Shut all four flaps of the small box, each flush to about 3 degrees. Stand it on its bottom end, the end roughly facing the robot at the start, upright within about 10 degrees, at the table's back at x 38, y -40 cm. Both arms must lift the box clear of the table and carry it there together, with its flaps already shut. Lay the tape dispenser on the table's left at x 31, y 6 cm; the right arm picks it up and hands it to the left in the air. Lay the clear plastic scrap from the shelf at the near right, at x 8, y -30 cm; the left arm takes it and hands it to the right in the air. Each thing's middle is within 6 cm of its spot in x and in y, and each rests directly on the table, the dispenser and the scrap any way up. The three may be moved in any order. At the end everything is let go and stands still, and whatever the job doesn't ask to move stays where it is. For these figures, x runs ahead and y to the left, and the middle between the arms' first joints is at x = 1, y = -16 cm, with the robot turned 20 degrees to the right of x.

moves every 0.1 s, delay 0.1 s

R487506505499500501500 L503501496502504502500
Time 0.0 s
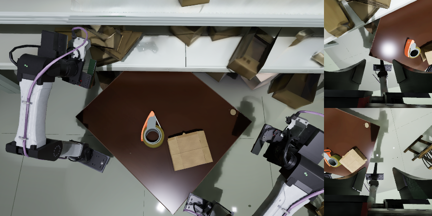C573 R589688269519588543592499460087 L423688337517589543593500463087

R475513511 L506501491504509504500
R464518515498499502500 L509501487507513506500
R462516514 L508497485510515507500
R465511513501504500500 L507494486512515507500
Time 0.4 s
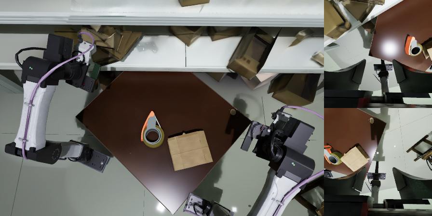C573 R580694273514591539594501465087 L426690334519589541589502455087

R466511512502505500500 L505495488512515507500
R466512513501506500500 L505497490511515508500
R466514513501506500500 L505497491511514508500
R466513514501506500500 L506497491511514508500
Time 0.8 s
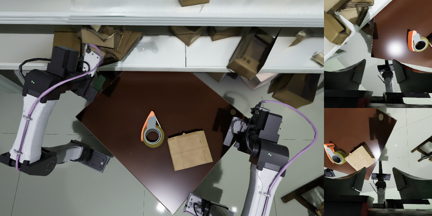C573 R567700278512592538594501467087 L429690329521587546581511442087

R467514514501506501500 L506497491511514508500
R467515515500506501500 L505496490512514508500
R467519516499506501500 L505496491512514508500
R466522517498506501500 L505496491512514507500
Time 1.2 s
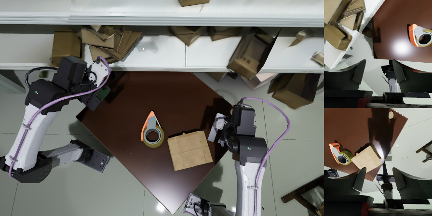C573 R555704282511592538594502467087 L433691324523585548570521431087

R466523517498506501500 L505496492512514507500
R466522517498505501500 L505497492512514507500
R466521517498505501495 L505497492512514508500
R466522517498505501495 L505496492512513508500
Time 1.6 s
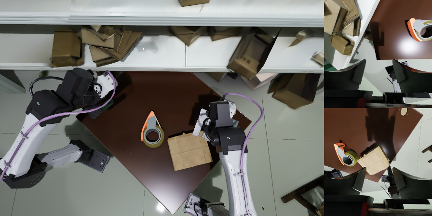C573 R541711288509593535594504467086 L437691319526582551554532422087

R466522517498505501500 L505496493512513507500
R465521517499505501500 L505496493512512507500
R464519518499504501500 L504496492512512507500
R464517519500504501500 L505496492512512507500
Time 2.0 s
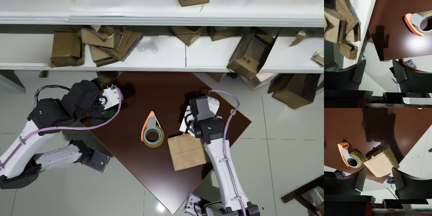C573 R529720293507595531594504467083 L440692314529580553538541417087

R464515520500504501500 L504496493512512506500
R463513521501504501500 L504496493512512506500
R463513521501504502500 L505496493512512506500
R463514521500503502500 L505496493512512506500
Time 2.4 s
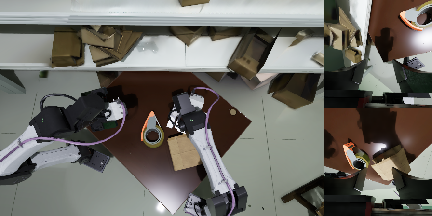C573 R517726298505596529594505467083 L443693309533577554522549416087

R463515520500503501500 L505496494512512506500
R462515519500503502500 L505496494512511506500
R460515517499503502500 L505496494512512506500
R461515517499503502500 L505496493512512506500
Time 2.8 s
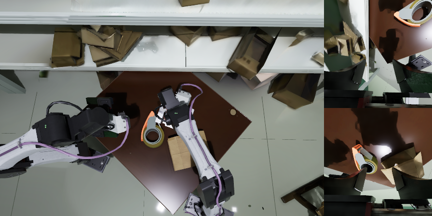C573 R506732303504596528594506467083 L446693305536576554507556417087

R463515516499502502500 L504496494512511505500
R474511509498502501500 L501495498510507503500
R477509507498502501500 L499495500509505503500
R480507506498502501500 L499495501508504502500
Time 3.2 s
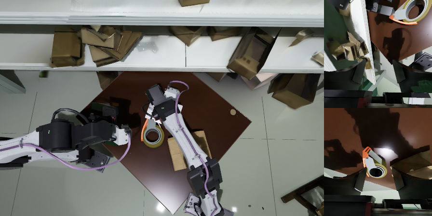C573 R496737309502596528594507467083 L449694302540574554493561421087

R480508504497502501500 L500496500508505503500
R482509501496501501500 L500496500507505503500
R485508498496501500500 L499496501507504502500
R489507495496501500500 L498496502506503502500
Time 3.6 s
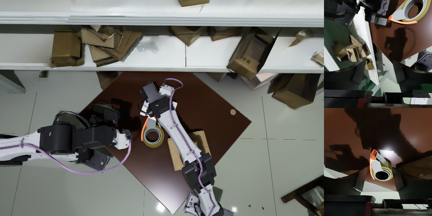C573 R490739313500596529594510467083 L450694300541573555487564424087

R490506494495501499500 L498497502506502502500
R491506495495501499500 L498496502506502501500
R490506495495501499500 L498497501506502501500
R492507493495501499500 L498497502505502501500
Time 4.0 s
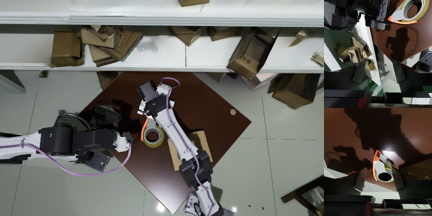C573 R487740315499596529594511467083 L451694299542572555483566427087

R494506491495501499500 L497496503505501501500
R496504491495501499500 L496496504504500501500
R498503491496501499500 L496496504504500500500
R498503492496501499500 L496496504504500500500
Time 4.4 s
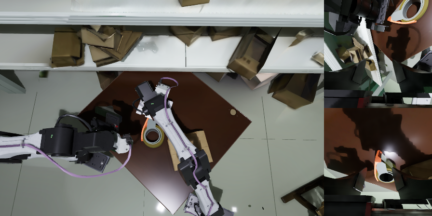C573 R486741315499596529594511466083 L451694299543572555482566427087

R498504491496501499500 L496496504504500500500
R498504492496501499500 L497496504503499500500
R499504492496501499500 L498498503
R499503495497500499500 L499499502
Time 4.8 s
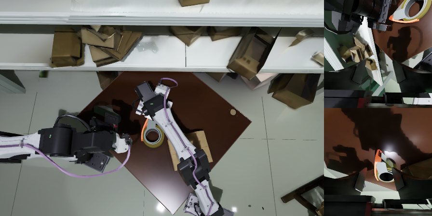C573 R485741314500596527593510466083 L450693299543571557482568429087

R500501497
hold
hold
hold
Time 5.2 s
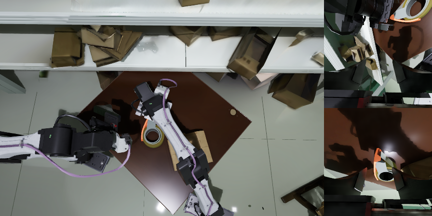C573 R485742312501597525593508465083 L450693300542570557482569429087

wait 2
R499513504 L504501493503506503500
R498527507500501500500 L509502487506512505500
R498526506 L507502489505511505500
R499533507 L507503490506511506500
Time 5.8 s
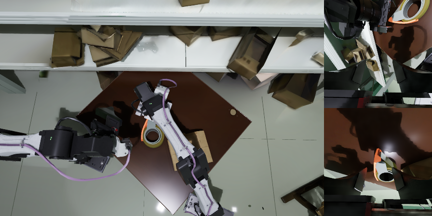C573 R485744313501597525593508465083 L452693297546570556475570433087

R499532509 L507502491507511507500
R499526509 L507502491507510506500
R500526509 L507502492507509506500
R502524508 L506502493507509506500
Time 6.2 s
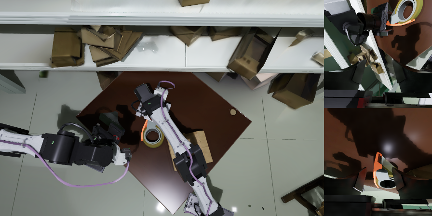C573 R484752314501597524593507465083 L455693293549568554464573441087

R502523508 L506502492506509506500
R503522507 L505502494506508506500
R504517506 L505503495505507506500
R504513504 L506504494505507506500
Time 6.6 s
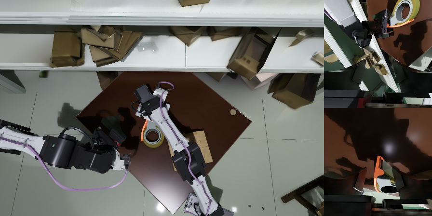C573 R484756315501597524593508465083 L456693291552567552456574449087

R504510504 L506504493505507506500
R504509503 L507503493506507506500
R505510503 L506503494505507505500
R505510503500500500460 L504502496504505504500
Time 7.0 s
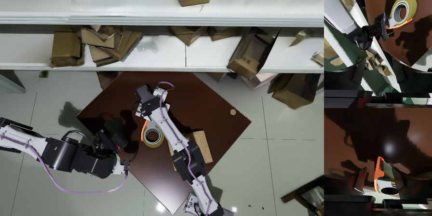C573 R484756315501597524593508465083 L458694289553567551450574454087

R504508502500500500460 L503502498503503503500
R504505502500500500460 L503501499502501502500
R503502503501500500460 L502502500
R502501502501500500464 L502501500
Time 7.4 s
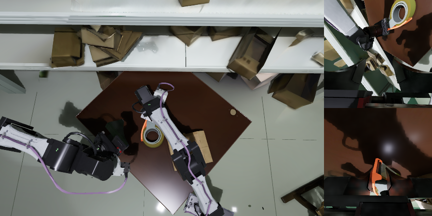C573 R484758315501597524593508465034 L458694288553568551448574457087

R502501502501500500467 L502501500
R501501502501500500467
R501501502501500500467
R501501502
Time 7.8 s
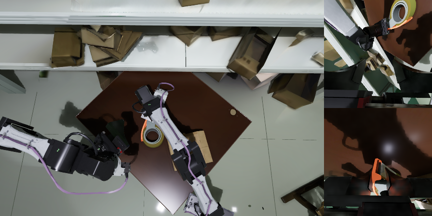C573 R484758315501597524593508465034 L458694288553568551447574458087

R501501502
R501501502
R501501502
R501501502
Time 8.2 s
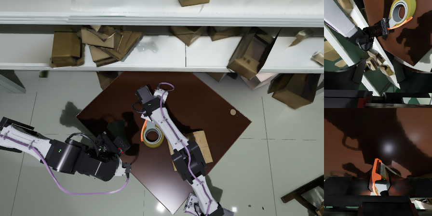C573 R484758315501597524593508465034 L459694288552568552446573458087

R501501502
R501501502
R501500502
R501501502
R501501502
R501501502
R501501502
R501501502
R501486502500500501490 L501501497501502501500
R500471501500500503490 L503501495502504502500
R500461501500500503490 L503501495503505503500
R496450501499500511490 L504502495504506504500
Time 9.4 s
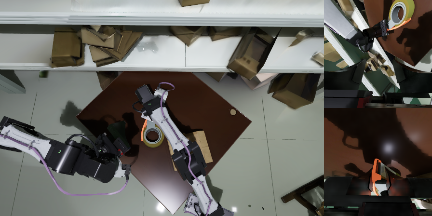C573 R484755316500597525593509464033 L459694286554568550444573461087

R494444494496499517490 L505502494504507504500
R496453490495499515490 L504502495504506503500
R494446488495499519490 L505502495504506503500
R489435488497498523490 L505502494504507504500
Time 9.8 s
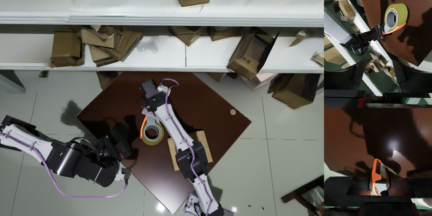C573 R484751317490597520591517462033 L461695285555568549440573467087

R485424488498498528490 L506502493505508504500
R487428490501498523490 L504502495504506504500
R486423490501499525490 L504502495504506504500
R485425488500498525490 L505501495504506504500
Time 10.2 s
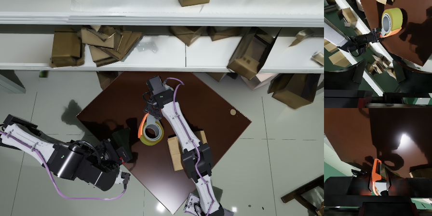C573 R482743316473595515586531460033 L462695282556568548435572474087

R485427487499498526490 L505501494504507504500
R486428488499499525490 L505501494504506503500
R489435488501500520490 L503501497503504502500
R489437488501500518490 L502501497502503502500
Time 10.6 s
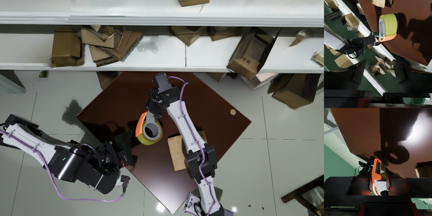C573 R480736315457590511580543459033 L464695280557568546432570481087

R489439488502500517490 L502502498502503502500
R490442489501500516490 L502502498502503502500
R492444490501501515490 L502502498502503502500
R493446490501501515490 L502502498502503502500
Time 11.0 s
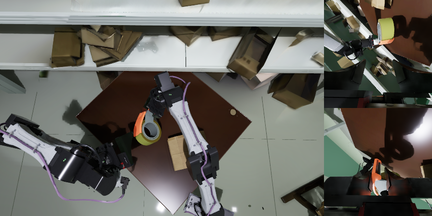C573 R478731314449585509576550458033 L464696280558568546430570484087

R493445490502501515490 L502502498502502502500
R492444490502501515490 L502502498502502502500
R493447489502501513490 L501502498502502502500
R494452490502500511490
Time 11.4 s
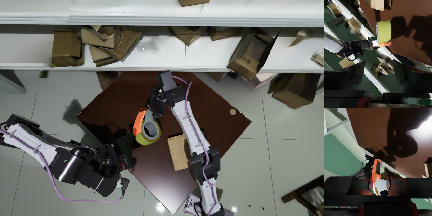C573 R477727314444582508572554457033 L465696279558568545429569487087

R495456491502500510490
R495458491503500509490
R496458492503500508490
R496458492503501508490
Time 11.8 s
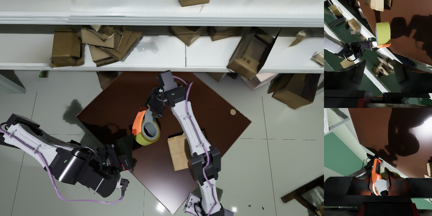C573 R477726313442581507571555457033 L465696279558568545429569488087

R496458492503501508490
R497461493503500507490
R498469494503500506490
R498482497502500503490
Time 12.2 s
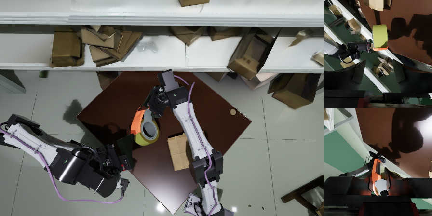C573 R476718312438578510568560458033 L465696279558568545428569488087

R500495499
R500503500
R500505501
R500504501
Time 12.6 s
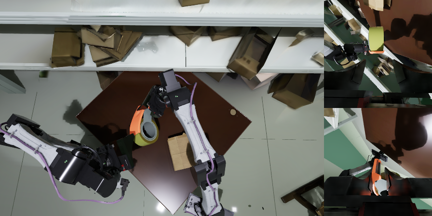C573 R476714311436576511566562458033 L465696279558568545428569488087

R500504502
R500504502
R500505501
R500506501
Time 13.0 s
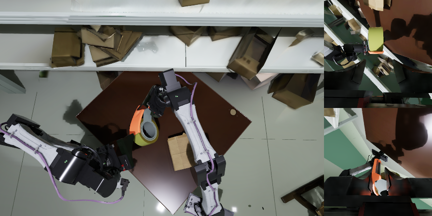C573 R476713312436576511566562459033 L465696279558568545428569488087

R500506501
R500506501
R500506501 L512507505499499498500
R500506501 L522513508499499496500
R500506501 L523512507499499496500
R500506501 L525510504497501495500
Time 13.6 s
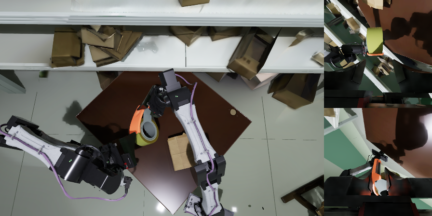C573 R476714312436576511566562459033 L468700282556567549428569488087

R500506501 L525509502496502494500
R500505500 L523511504496502495500
R500503500 L519508500495503496500
L518506498495503496500
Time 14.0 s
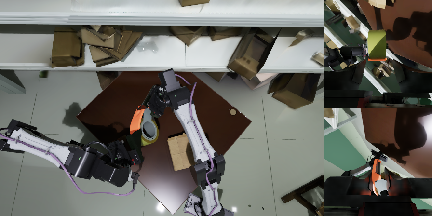C573 R476715312436576511567562458033 L472703285557565550430570489087

L517506498495503496500
L515508499495503497500
L514508499495503498500
L514506499495503497500
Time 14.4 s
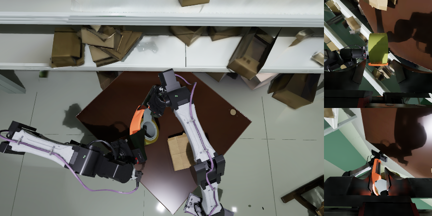C573 R476715312436576511567561458033 L474705286558565549430571489087

L514506499495502497500
L513506499495502497500
L512504497495502497500
L510502496495502497500
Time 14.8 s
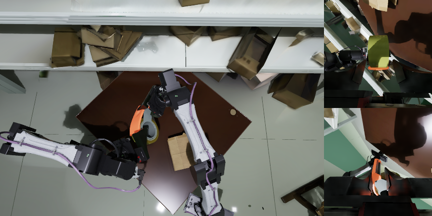C573 R476715312436576511567561458033 L476707287558565549430571489087

L508501495495502497460
L507501496495502498460
L506501496495502498460
L506501496495502498460
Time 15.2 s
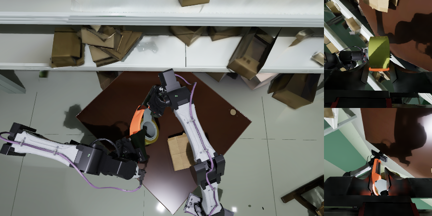C573 R476715312437577511567561458033 L477707287558565549430571489058

L506501496496502498460
L505500496496502498460
L504500497497501498490
L504500497498501498490
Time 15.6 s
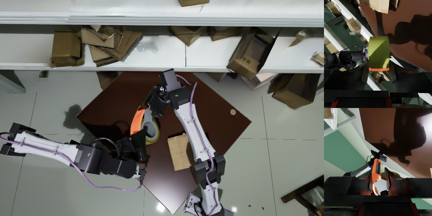C573 R477716312437577510567560457033 L478707287559565548431571488058

R498498500 L503499497
R498498500 L503499497
R498498500 L502499497
R498498500 L502499497
R498498500 L502499497
R498498500 L502499497
R498498500 L502499498
R498498500 L502499498
R498498500 L502499499
R499498500 L502499498
R499498500 L502499499
R498498501 L502499499
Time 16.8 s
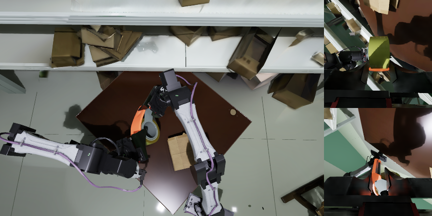C573 R477716312437577510567560456033 L478707287559566547431571487058

R498497501 L502499499
R498497501 L502499500
R498497501 L502499500
R499497501 L502498500
R498497501501500501534 L501498500
R498497501501500501534 L501498500
R499497501501500501530
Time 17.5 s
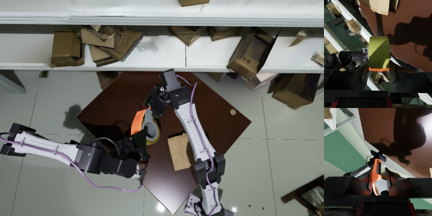C573 R476716312437577510567561457050 L479708286560566545431571486058

R503500499 L496497505503498501490
R503500499 L496497506503498501490
R503500499 L496497506503498501490
R503500499 L496497505503498501490
R513489497 L496497504503498501490
R523478495 L496497505503498501490
R524476495 L496497505503498501490
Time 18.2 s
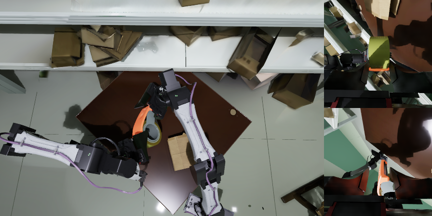C573 R476715312436576511566562458066 L479708285561566543432572486058

R533477490501498499500 L484505511498496506490
R540484485501496497500 L472512516494494511490
R538490483501495496500 L469514517492494512490
R541504480500493495494 L462517517489494514490
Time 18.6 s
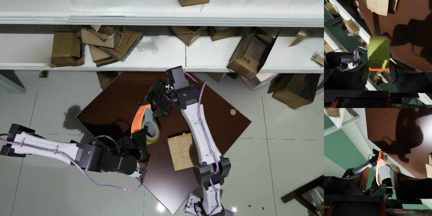C573 R483707312435574514565565461066 L477709288557569545430569483058

R543518478499491493494 L459520515486495515490
R538522480498491493500 L463519511487496514490
R540521481500491493495 L460521510486496516490
R542520479502490493495 L459523509485498518490
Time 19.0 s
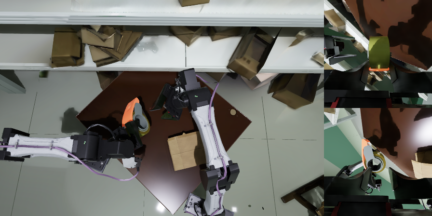C573 R494710308437576511570563467059 L467713296545579542426559468058

R538517479502491494500 L462521508486498516490
R540515481503490494500 L461521507485499517490
R541517481504489494500 L460522505483500517490
R537517481502490494500 L463520503485500515490
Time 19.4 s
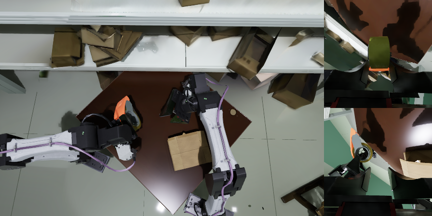C573 R503713304438578511575562476056 L457718303531588536423545455058

R539519479502490494493 L462521503484500516490
R541519478502489494493 L461523502482500517490
R537517479501491494495 L463523501482500516490
R540517479502490493495 L462524500481500517490
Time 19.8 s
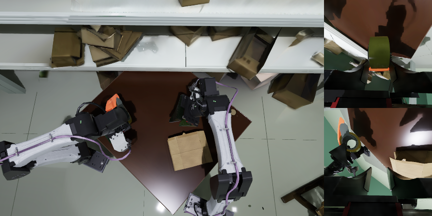C573 R513717300440579510578561484050 L446723309518594529423532445058

R541519476502489493500 L462524499479500517490
R538518477500490493500 L466522497481500515490
R542519476500490492500 L468522495481501514490
R544521474501489492500 L470522493482501512490
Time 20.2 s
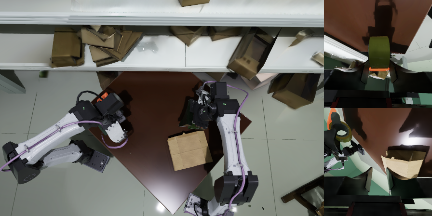C573 R521720298441580511580560493045 L438728315507598521423518439058

R538519474499490492500 L474519491483501511490
R541518473499490492492 L480524486484501509490
R542519472500489492492 L484528482486502507490
R537518472498490493500 L486526481487501506490
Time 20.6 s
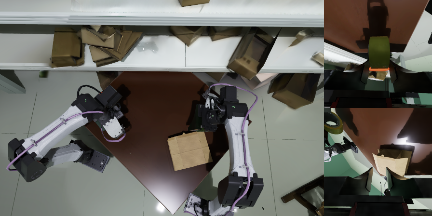C573 R532725294444582511583556503038 L433733317499599514422508438058

R538518472498490493500 L489527483489501504490
R536516473498489493500 L494525486490501502490
R535517471498490493500 L494526485491500502490
R528512474496492494500 L494520485491500502490
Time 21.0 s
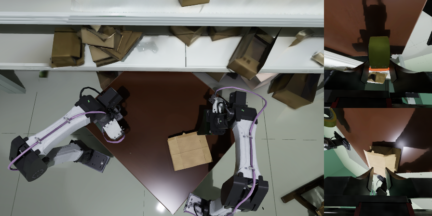C573 R540728291446583511584553510038 L432738317497599512422505438058

R523511475496492495493 L494515485491500502490
R521509476496493495493 L495510485491500502490
R521510475495494495495 L494510484490500502490
R521509476494495496500 L493510483490500502490
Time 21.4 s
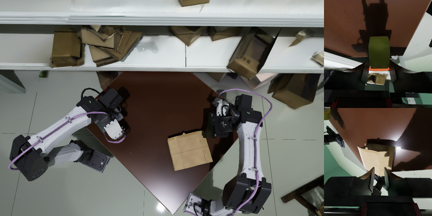C573 R546731289448585512585550516031 L432740317498599513422506438058

R518509478494495496500 L493510483490500502490
R516509477494495496500 L493508484491500503490
R515509476493495497500 L493506486493500503490
R516508477493495497500 L493503489494500503490
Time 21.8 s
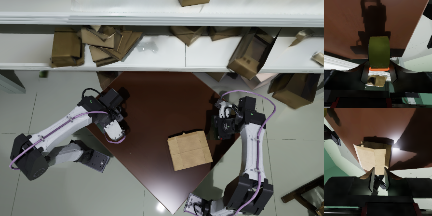C573 R550732287449585512585548520030 L432742315497600508422503438058

R515507479493496497500 L494501491496500502490
R512506479493497497500 L496500495498500501531
R509506479492497498500 L498500498499500501531
R507505479492498498500 L499500499500500501527
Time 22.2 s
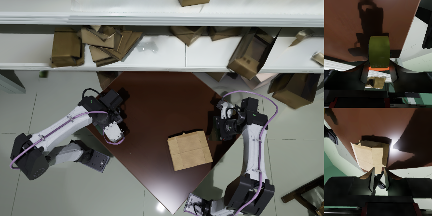C573 R552733287450586512585547522030 L431742313496600504421499438085

R507504480492498498500
R507504480491499498500
R507504480492499498500
R505504481492499499500
